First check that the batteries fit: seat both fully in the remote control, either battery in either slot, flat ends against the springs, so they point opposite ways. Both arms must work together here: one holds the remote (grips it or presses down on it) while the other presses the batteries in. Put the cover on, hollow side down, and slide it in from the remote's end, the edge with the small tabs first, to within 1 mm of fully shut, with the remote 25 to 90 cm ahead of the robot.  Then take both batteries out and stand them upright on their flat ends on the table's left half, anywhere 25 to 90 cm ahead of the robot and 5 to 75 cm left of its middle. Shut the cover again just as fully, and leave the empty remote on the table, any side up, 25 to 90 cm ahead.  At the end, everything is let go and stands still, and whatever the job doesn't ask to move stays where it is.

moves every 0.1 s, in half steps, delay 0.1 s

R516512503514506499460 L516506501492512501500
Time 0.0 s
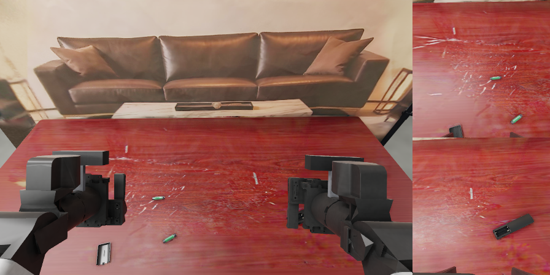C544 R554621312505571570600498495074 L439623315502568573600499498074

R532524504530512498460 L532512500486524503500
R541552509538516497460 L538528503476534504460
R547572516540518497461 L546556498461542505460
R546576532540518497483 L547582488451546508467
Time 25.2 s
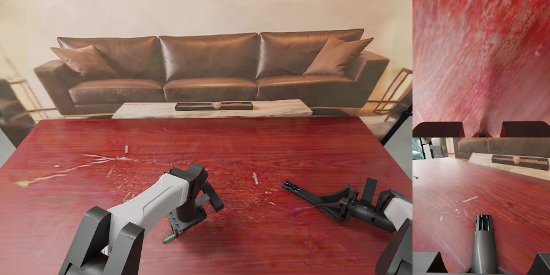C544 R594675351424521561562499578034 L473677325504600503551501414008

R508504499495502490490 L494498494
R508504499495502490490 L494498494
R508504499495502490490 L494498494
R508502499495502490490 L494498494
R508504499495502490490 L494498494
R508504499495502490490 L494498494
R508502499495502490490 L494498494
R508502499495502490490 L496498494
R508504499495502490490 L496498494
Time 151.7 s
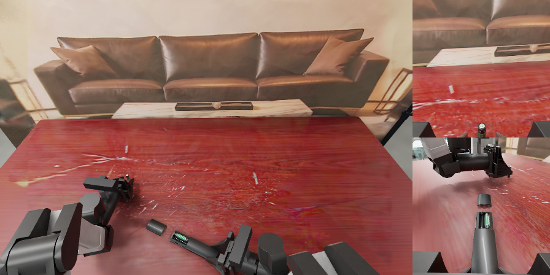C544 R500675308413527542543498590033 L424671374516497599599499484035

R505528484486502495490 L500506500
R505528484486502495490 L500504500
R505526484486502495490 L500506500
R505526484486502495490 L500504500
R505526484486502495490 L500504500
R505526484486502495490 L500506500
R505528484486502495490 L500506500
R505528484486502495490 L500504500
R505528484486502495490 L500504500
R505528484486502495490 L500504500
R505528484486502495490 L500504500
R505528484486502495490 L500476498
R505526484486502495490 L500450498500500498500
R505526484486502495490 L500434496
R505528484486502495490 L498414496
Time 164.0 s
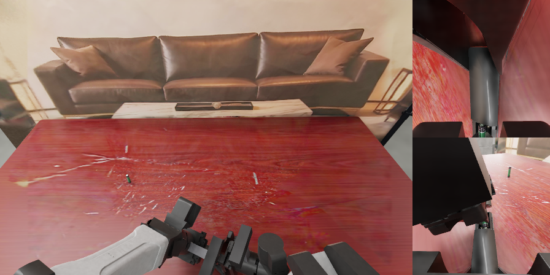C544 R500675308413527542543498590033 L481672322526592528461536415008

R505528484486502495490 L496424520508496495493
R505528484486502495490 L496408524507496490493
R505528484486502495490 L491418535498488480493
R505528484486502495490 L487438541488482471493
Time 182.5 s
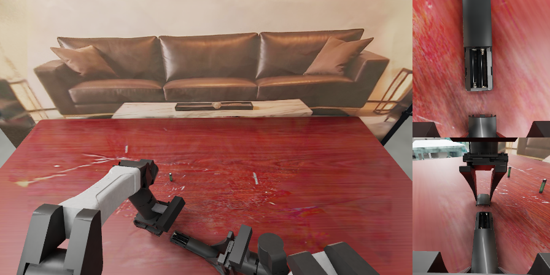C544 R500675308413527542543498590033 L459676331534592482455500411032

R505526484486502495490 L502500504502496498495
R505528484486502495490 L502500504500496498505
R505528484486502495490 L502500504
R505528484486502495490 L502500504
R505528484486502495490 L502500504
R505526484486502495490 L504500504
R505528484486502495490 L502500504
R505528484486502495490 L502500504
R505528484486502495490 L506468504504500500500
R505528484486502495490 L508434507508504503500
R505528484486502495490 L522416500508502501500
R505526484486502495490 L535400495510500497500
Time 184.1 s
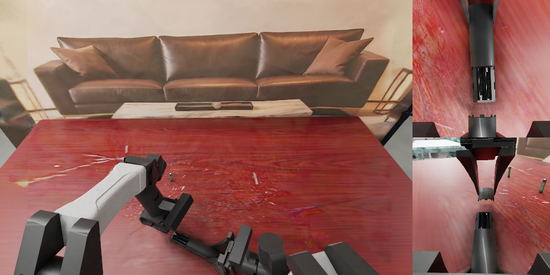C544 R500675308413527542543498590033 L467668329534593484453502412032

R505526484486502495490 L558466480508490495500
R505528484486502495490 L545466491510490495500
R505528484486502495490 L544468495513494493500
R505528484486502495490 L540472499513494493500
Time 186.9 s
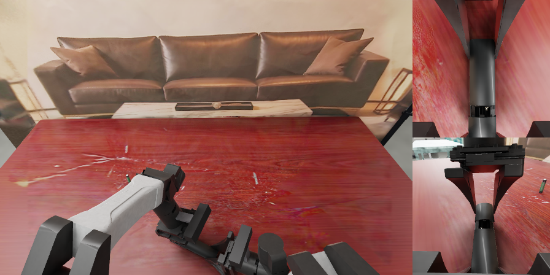C544 R500675308413527542543498590033 L477672324536592485457502410032

R505528484486502495490 L506492500499502508500
R505528484486502495490 L500506494497502510500
R505528484486502495490 L497520486493502510500
R505528484486502495490 L497526484493504510500
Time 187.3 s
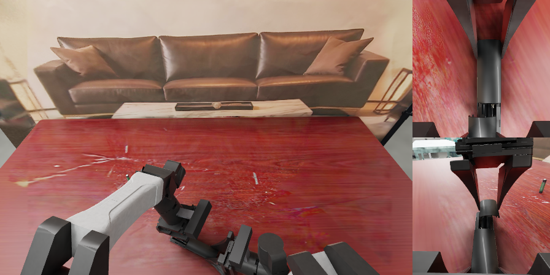C544 R500675308413527542543498590033 L478670326537592488458504409032

R505526484486502495490 L495530484493504510500
R505526484486502495490 L493526487495502508500
R505528484486502495490 L491522489496502506500
R505528484486502495490 L493522489496502506500
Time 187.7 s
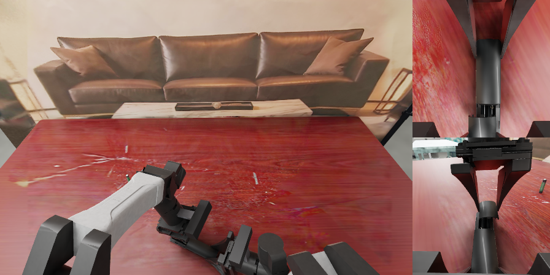C544 R500675308413527542543498590033 L478671325537592487458503409032

R505528484486502495490 L493520489496502506500
R505526484486502495490 L495520490496504506500
R505526484486502495490 L495520490496504506500
R505528484486502495490 L495520490496504506500
R505528484486502495490 L495520490496504506500
R505526484486502495490 L495520490496504506500
R505528484486502495490 L495518490496504506500
R505526484486502495490 L495514492
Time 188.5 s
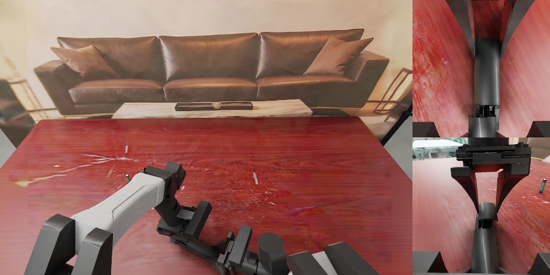C544 R500675308413527542543498590033 L478672325536592485458502409032

R505526484486502495490 L494508496
R505528484486502495490 L496504498
R505528484486502495490 L496502498
R505528484486502495490 L496502498
R505528484486502495490 L496502498
R505526484486502495490 L496502496
R505526484486502495490 L496502496
R505528484486502495490 L496502496
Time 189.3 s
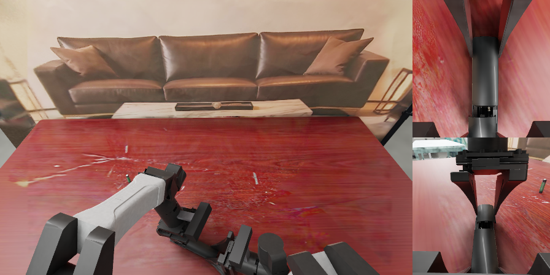C544 R500675308413527542543498590033 L477673324535592485458501409032

R505528484486502495490 L498502496
R505528484486502495490
R505526484486502495490
R505526484486502495490
R505528484486502495490
R505528484488502495490 L500504498
R505528484488502495490 L500506498498500500500
R505526484488502495490 L500508498
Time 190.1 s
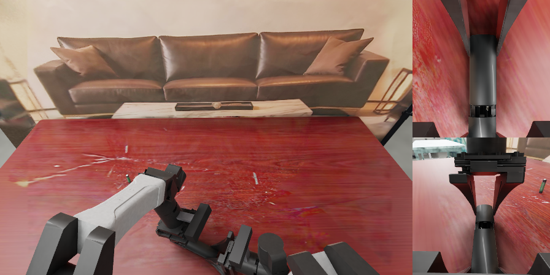C544 R500675308413527542543498590033 L477674324534593484458500409032

R505526484486502495490 L500508498
R505528484488502495490 L500510498498500500500
R505528484488500495490 L502508498
R505528484488502495490 L502508500498500500500
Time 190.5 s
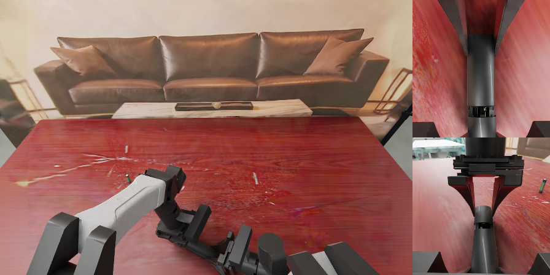C544 R500675308413527542543498590033 L477674323534593483458499409032

R505528484486502495490 L502510500
R505526484488502495490 L515512493496502498500
R505528484488500495490 L527514484496504496500
R501522486490500495490 L552512470491506489500
R499518488492500495490 L578512454487508483500
R499518490492498497490 L582510450484508479500
R497514492494498498490 L595504437478506470500
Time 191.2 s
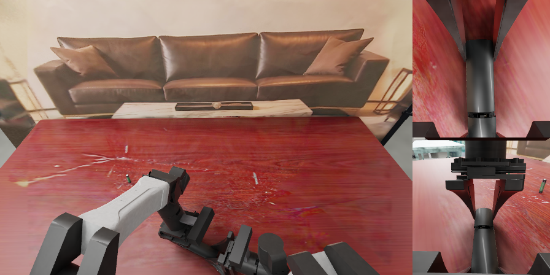C544 R500675308413527542543498590033 L478675323532593483456499410033

R495510492496498498490 L621498421471508458500
R492508493 L635494412468510451500
R492508493 L635494412468510451500
R492508493 L633494414468510451500
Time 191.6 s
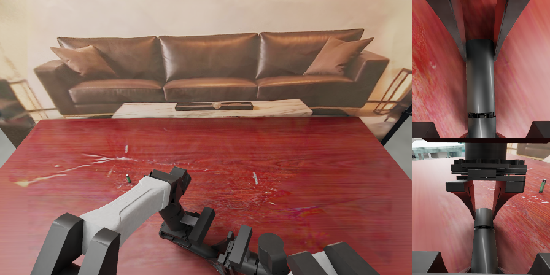C544 R500675308413527542543498590033 L479675323532593484456499410033

R492508493 L631492414468510451500
R492508493 L629492414468510451500
R492508493 L623492417468510451500
R492508493 L623492417468510451500
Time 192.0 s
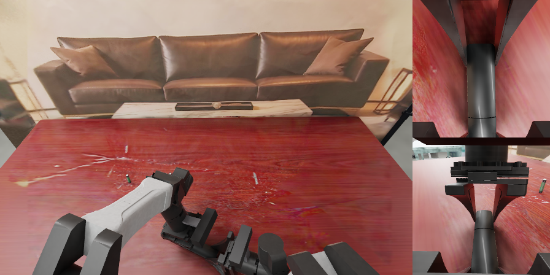C544 R500675308413527542543498590033 L480675322532593484456499410033

R492508493 L623492417468510451500
R492508493 L623492415468510451500
R492508493 L623492417468510451500
R492508493 L623492415468510451500
R492508493 L623492417468510451500
R492508493 L623492417468510451500
R492508493 L623492417468510451500
R500500500500500500490 L500500500500500500500
hold
L506500496
L506500496
L506500496
L502500498
L500500500500500500500
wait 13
R500500500500500500526 L500500500500500500520
R500500500500500500526 L500500500500500500520
R498500498500498500521 L500500500500500500515
R495502490498494502500
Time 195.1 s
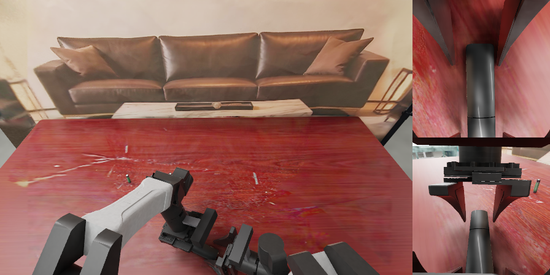C544 R501675310415527546546497589058 L480675322531593484456499410054

R492488495504494502500 L502470504504500498500
R490472505512492505500 L503440508508500497500
R491470507512492505500 L503438508508500497500
R492472505512492503500 L501424512508500497500
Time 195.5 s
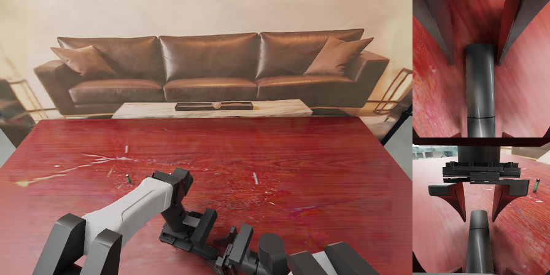C544 R501675310415527546547497588058 L480675322531593483456499410053

R490472505514492503500 L497412516510500497500
R490472505512492503500 L488400519512500495500
R492472505512492503500 L479396518512500495500
R492472505512492503500 L469394518512500499500
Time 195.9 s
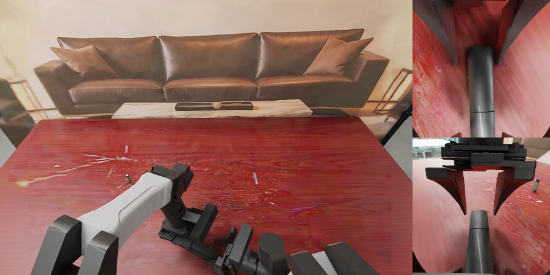C544 R501675310415527546547497588058 L480670323531593483455499411053

R492472505514492503500 L459394517510498501500
R490472505512492503500 L457396517510498501500
R490472505512492503500 L457396513510498501500
R492472505512492503500 L469434506504498500500
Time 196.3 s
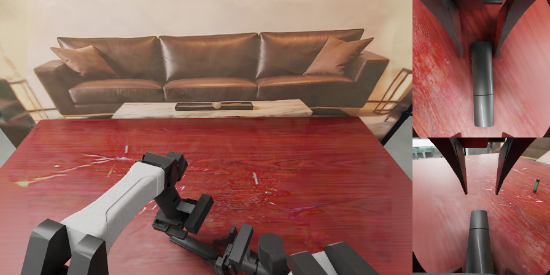C544 R501675310415527546547497588058 L476661325531594484455500411053

R492472505514492503500 L482470499500498498500
R490472505512492503500 L486482495
R490472505512492503500 L488482497
R493442510512494499500 L488482497
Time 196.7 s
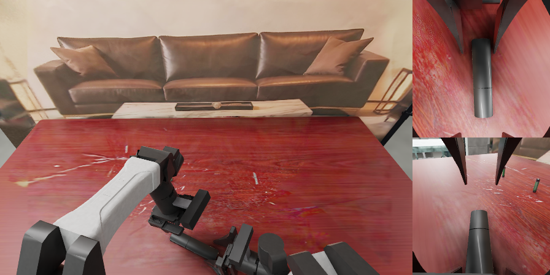C544 R501675310415527546547497588058 L475658326531594484454500411053

R495414514511494493500 L488482495
R495414516513494493500 L488482495
R497400518515494491500 L488482495
R499402518515494489500 L488482495
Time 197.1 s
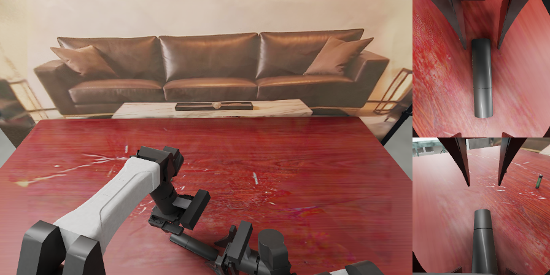C544 R501672308416534543546501589058 L475658326531594484454500411053

R499412518515494493500 L488482495
R499408518517494493500 L490482497
R499414518517494493500 L494482498
R499410516517496493500 L500484498
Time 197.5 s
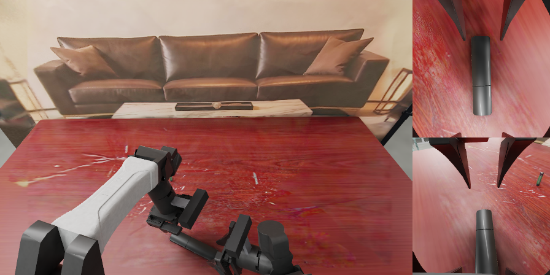C544 R503667306419542541546503589058 L473658326531594484455499411053

R494410524522494498500 L502484500
R490424527524494502500 L504484500
R490438527526494506500 L502484500
R488444529525496508500 L504484500
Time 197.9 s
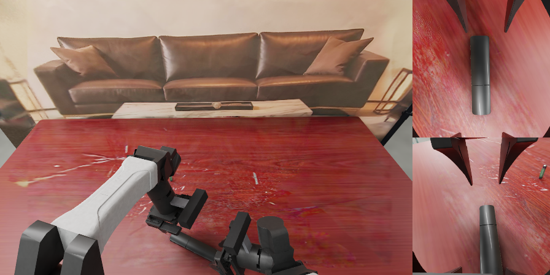C544 R504665304421549538546506589058 L473658326531594483455499410053

R488444531527494508500 L504484500
R488450529525494508500 L502484500
R488454527525494508500 L504484500
R488452527525494508500 L504484500
R486452527525494508500 L502484500
R488452529525494508500 L502484500
R488452529525494508500 L502484500
R488452529525494508500 L502484500
R488452529525494508500 L504484500
R488452529525494508500 L504484500
R488452527525496508500 L502488500
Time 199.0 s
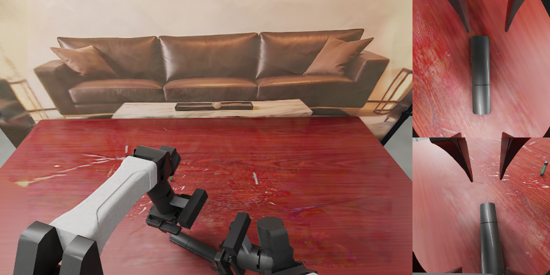C544 R504666303422549538546506589058 L473657326531594484455500411053

R488454527523496508500 L502492500
R488456525521496508500 L502494500
R488460521519496508500 L502494500
R488460519519496508500 L502494500
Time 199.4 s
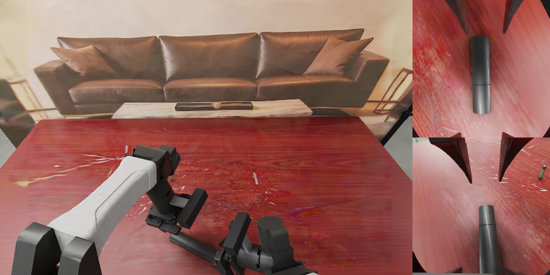C544 R504665304421548539546504589058 L473657326531594484455500411053

R488460519517496507500 L504494500
R489462517517496507500 L502494500
R489462517517496507500 L502494500
R489462517517496507500 L502494500
R491464517515496507500 L502494500
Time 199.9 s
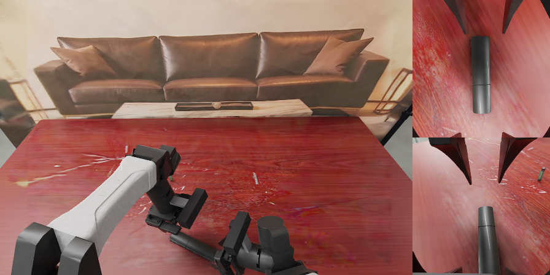C544 R504664305421547539546503589058 L473656326531594484455500411053

R491464515515496507500 L502494500
R491464515515496507500 L502494500
R491464515515496507500 L502494500
R491464515515496507500 L502496500
R491464515515496507500 L502496500
R491466513513496507500 L502496500
R493470511512496505500 L502496500
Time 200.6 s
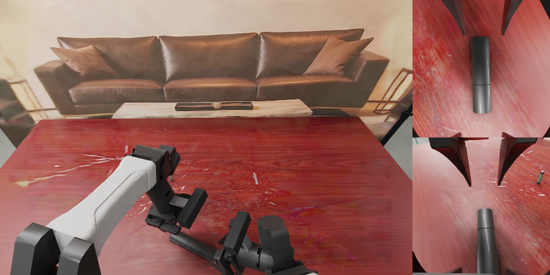C544 R504663305420546540545501589058 L473656326531594485455500411053

R495478510510498503500 L502496500
R495484508506498502500
R498486506
R498486506
